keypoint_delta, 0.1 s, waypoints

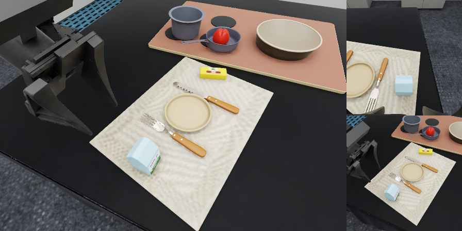R -131 235 172, 71 61 -35, -44 0 -90, 63. Camera 374, -2 81 58, 100 2 0

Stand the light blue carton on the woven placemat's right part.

R500506498498501499502502507
